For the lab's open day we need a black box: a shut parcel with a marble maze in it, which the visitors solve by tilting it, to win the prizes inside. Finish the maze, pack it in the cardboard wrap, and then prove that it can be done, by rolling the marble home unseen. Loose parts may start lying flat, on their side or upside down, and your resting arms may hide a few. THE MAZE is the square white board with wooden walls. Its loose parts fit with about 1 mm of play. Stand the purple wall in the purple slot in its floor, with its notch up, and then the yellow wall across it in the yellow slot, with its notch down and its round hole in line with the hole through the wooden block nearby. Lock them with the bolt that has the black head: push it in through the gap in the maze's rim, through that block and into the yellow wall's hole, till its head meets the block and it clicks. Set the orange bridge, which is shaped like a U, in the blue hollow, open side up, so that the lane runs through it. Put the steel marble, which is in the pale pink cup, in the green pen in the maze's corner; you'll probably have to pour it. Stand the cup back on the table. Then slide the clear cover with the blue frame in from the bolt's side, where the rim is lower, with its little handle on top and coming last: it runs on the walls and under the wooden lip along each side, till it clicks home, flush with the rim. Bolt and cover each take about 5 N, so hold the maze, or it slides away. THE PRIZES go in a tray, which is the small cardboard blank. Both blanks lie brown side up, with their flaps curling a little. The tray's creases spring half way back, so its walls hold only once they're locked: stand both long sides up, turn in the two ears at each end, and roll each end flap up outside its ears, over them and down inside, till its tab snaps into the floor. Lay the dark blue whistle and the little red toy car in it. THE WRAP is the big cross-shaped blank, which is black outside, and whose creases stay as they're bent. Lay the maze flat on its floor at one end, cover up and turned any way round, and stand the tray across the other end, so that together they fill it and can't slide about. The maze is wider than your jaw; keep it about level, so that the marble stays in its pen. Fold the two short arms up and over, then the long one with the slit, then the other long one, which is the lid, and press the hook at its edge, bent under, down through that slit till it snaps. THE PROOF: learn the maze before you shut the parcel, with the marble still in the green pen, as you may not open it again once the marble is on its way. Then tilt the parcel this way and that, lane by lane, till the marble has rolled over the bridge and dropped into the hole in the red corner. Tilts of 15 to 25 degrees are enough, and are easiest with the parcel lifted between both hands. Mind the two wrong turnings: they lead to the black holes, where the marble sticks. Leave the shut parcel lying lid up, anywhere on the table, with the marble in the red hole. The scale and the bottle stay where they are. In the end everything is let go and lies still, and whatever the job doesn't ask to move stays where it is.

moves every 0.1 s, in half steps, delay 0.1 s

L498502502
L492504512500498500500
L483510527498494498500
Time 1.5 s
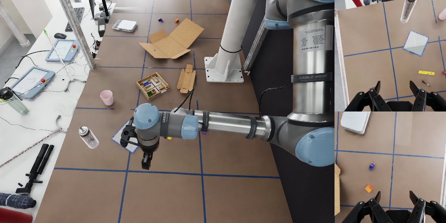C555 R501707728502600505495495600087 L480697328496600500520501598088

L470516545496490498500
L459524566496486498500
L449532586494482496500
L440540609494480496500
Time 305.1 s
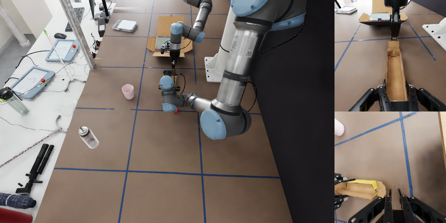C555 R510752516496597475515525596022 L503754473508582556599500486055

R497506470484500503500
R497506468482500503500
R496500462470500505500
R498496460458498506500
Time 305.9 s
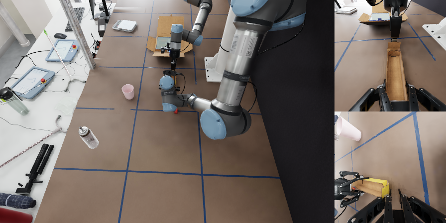C555 R508750507493588452513548587022 L503754473508582556599500486055

R499482472482500503500
R499486474490500500500
R499492476
R499494478
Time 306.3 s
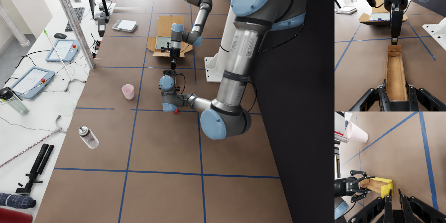C555 R508748504492583444513556582022 L503754473508582556599500486055

R499496478
R499498480
R499500480
R499500482
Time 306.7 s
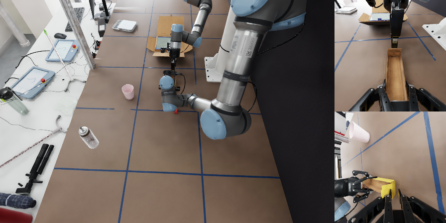C555 R508747502492582444513557581022 L503754473508582556599500486055

R501502482
R501502486
R501502486
R504502488
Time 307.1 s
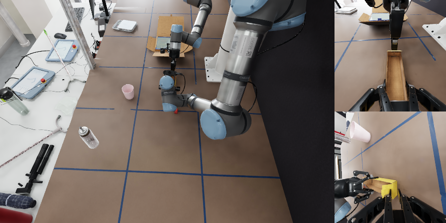C555 R507747500492582444513557581022 L503754473508582556599500486055

R504502488
R504502488
R504504488
R504504488
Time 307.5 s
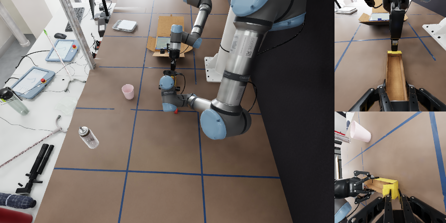C555 R507747499492582444513557581022 L503754473508582556599500486055

R504504490
R504504490
R504504490
R502504490
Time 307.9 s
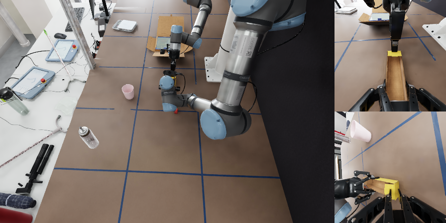C555 R507747499492582444513557581022 L503754473508582556599500486055

R502504488
R502502488
R504502488
R504502488
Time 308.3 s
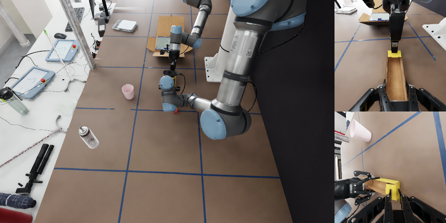C555 R507747498492582444513557581022 L503754473508582556599500486055

R504502490
R504502492
R504502494
R504502496
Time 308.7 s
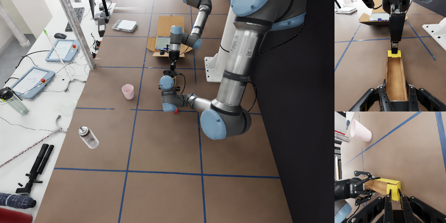C555 R507747497492582444513557581022 L503754473508582556599500486055

R504502496
R504502498
R504502498
R504500498
hold
R502504498514500497500 L500500502500500500514
R502506498530500497500
R502510498546500494500
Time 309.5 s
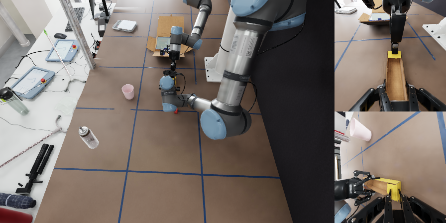C555 R507748496492583445513555582023 L503754473508582556599500486055

R500508498554500492500
R500506500546500494500
R498506502544500494500 L500500500500500500488
R498506502540500494500 L500500500500500500488
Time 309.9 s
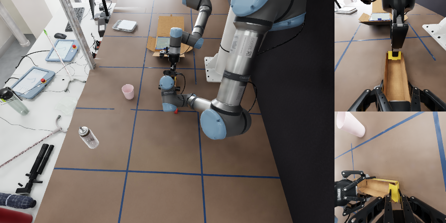C555 R507749496494592462514538591023 L503754473508582556599500486069

R500508502538500494500 L500500500500500500488
R498508504532500495500
R498508504530500495500 L500500500500500500495
R498506504528500495500
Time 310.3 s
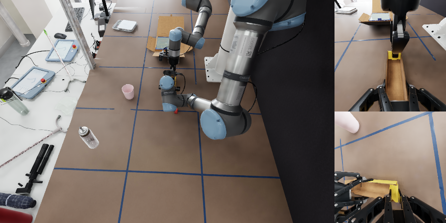C555 R507750496497597477515523596023 L503754473508582556599500486056

R498506504528500495500
R498508504530500497500
R498506504526500497500
R498506504524500497500
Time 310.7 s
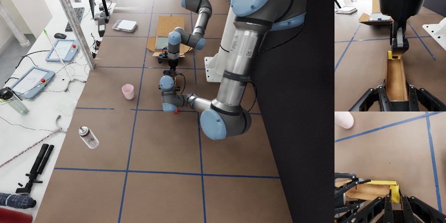C555 R507751496498599487515513598023 L503754473508582556599500486056

R500506508522500497500
R500504510522500497500
R500504510520500497500
R500504512520500497500
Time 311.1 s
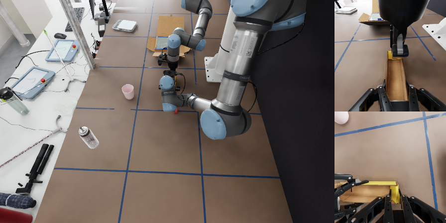C555 R507751496500600498515502599023 L503754473508582556599500486056

R498502510514500497500
R498502508510500498500
R498502506
R498502504
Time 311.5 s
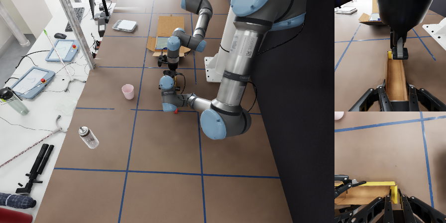C555 R508752497501600504515496599023 L503754473508582556599500486056

R498500504
hold
hold
hold
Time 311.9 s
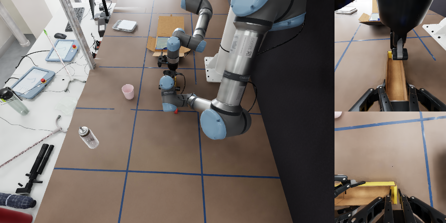C555 R508752497501600506515494599023 L503754473508582556599500486056

hold
hold
hold
hold
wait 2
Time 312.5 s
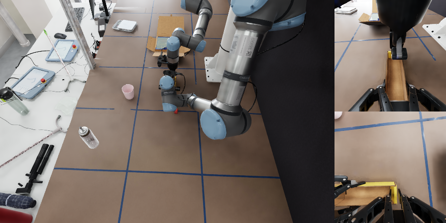C555 R507752497501600505515494599023 L503754473508582556599500486056

hold
R500502500500500500477
R500502500500500500477
R500502500500500500477
hold
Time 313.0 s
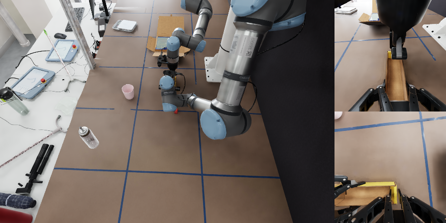C555 R507752497501600505515495599019 L503754473508582556599500486056

R500502500500500500485
R500502500500500500490
R500500500500500500490
R500500500500500500490
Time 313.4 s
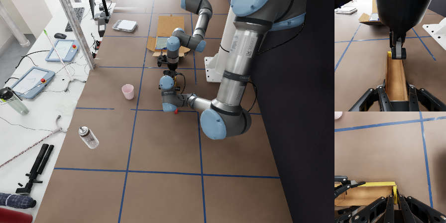C555 R507752497501600505515495599010 L503754473508582556599500486057

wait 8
L500500500500500500509
L500500500500500500509
L500500500500500500509
L500500500500500500509
hold
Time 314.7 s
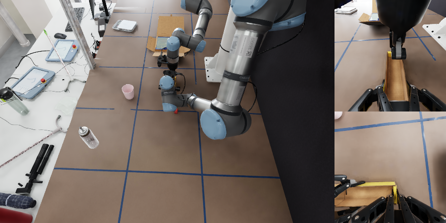C555 R507752497501600505515495599010 L503754473508582556599500486064

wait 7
L500492492496500500500
L497484484494500502500
L497474476490500502500
L495468470488502502500
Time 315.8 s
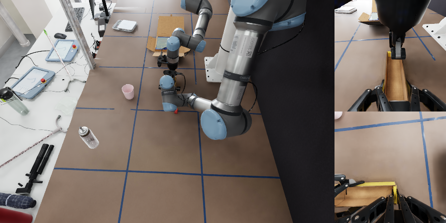C555 R507752497501600505515495599010 L503754473508583555599500486066

L495468470488502502500
L495478466484502503500
L492486460482500503500
L492494456480500503500
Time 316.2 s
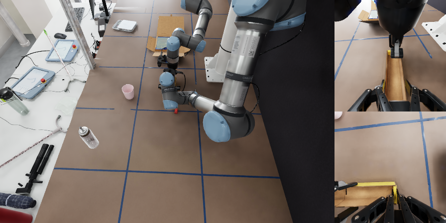C555 R507752497501600505515495599010 L503751470508585552599500485066

L492500456478500503500
L492502456480500503500
L492502462482500503500
L493502466484500503500
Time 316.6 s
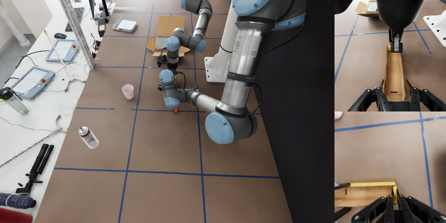C555 R507752497501600505515495599010 L502750464507590543599499485066

L493502468488500502500
L493502470488500502500
L495502472490500502500
L495502474492500502500
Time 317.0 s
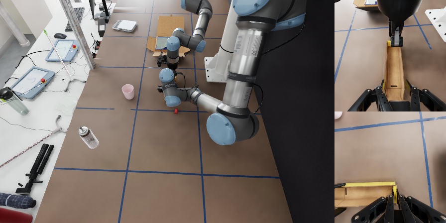C555 R507752497501600505515495599010 L501751461506592538599499485066

L495500476492500502500
L495500478494500502500
L495500484
L495500486
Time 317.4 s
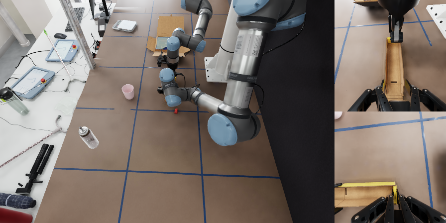C555 R507752497501600505515495599010 L501751458506593535599500485066

L495500486
L495500486
L496500488
L496500488
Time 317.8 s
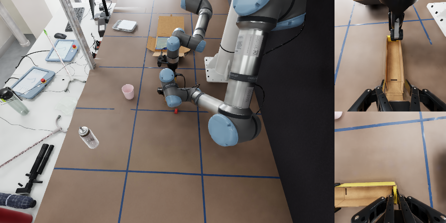C555 R507752497501600505515495599010 L501751456505594534599500485066

L498500488
L498500490
L498500490
L498500490
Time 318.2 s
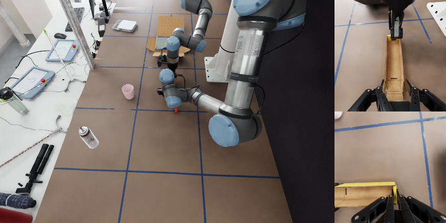C555 R507752497501600505515495599010 L501751455505594534599500485066

L498500490
L498500490
L498500490
L498502490
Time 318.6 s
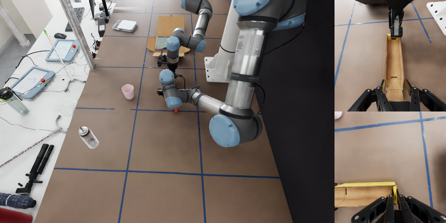C555 R507752497501600505515495599010 L501751454505594534599500485066

L498502490
L498502490
L498500492
L498500494
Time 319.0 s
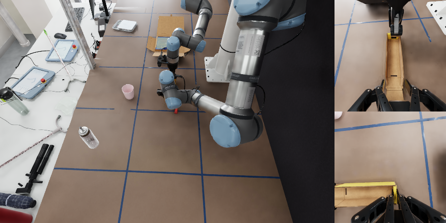C555 R507752497501600505515495599010 L500751453505594534599500485066

L498500496
hold
hold
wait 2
L500500500498500500460
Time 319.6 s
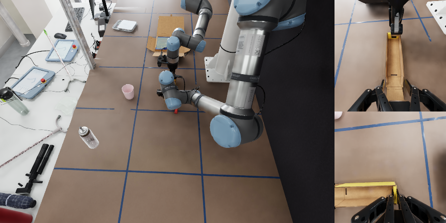C555 R507752497501600505515495599010 L500751453505594534599500485066

L500500500498500500460
L500500500498500500460
hold
L500498504500500500468
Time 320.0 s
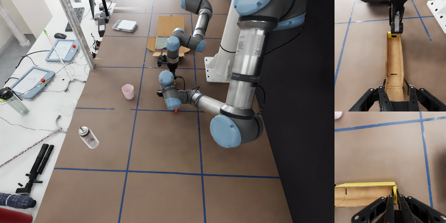C555 R507752497501600505515495599010 L500752452505594534599500485048

L500498504500500500482
hold
hold
hold
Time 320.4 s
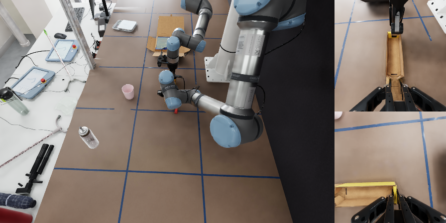C555 R507752497501600505515495599010 L500751452505594533599500485024

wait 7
L500490494
L500480488
L497468484
L495460478500498500500
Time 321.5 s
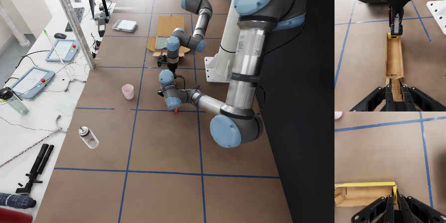C555 R507752497501600505515495599010 L500750453505594534599500485023

L495458476
L495456476
L495466480
L495476486
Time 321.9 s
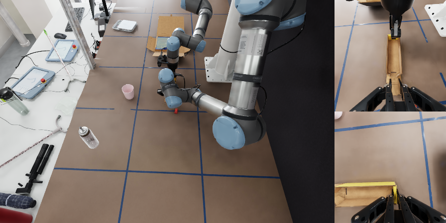C555 R507752497501600505515495599010 L500746450505594534599500486023

L496486490
L498492494
L498496496
hold
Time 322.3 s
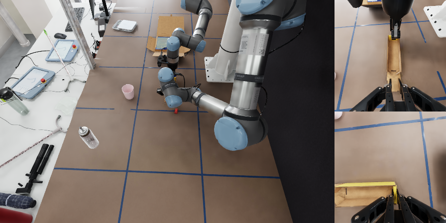C555 R507752497501600505515495599010 L499743449505594534599500486023

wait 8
L500502500500496500500
L500502498500490496500
L500502494498482494500
L500502490496470490500
